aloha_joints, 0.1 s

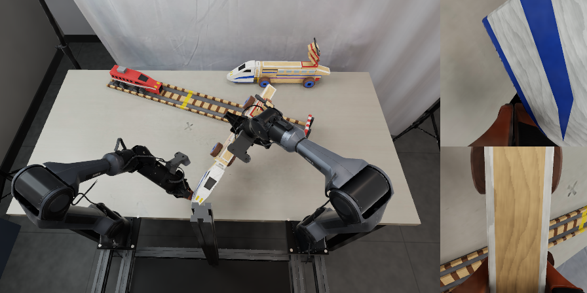R joints 31 83 -57 -3 42 -110, 278 -87 179, 43 24 -87, 40 81 43, 31. L joints -35 79 -27 -59 48 51, 99 66 88, -20 -62 -76, -57 -56 60, 2. Camera -192 -49 903, 50 3 -86, 3 -100 -2
[-0.614, 1.385, -0.464, -1.038, 0.845, 0.883, 0.02, 0.541, 1.440, -1.000, -0.053, 0.724, -1.912, 0.31]

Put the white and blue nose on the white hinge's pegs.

[-0.692, 1.251, -0.483, -0.953, 0.887, 0.662, 0.01, 0.541, 1.440, -1.000, -0.054, 0.724, -1.911, 0.17]
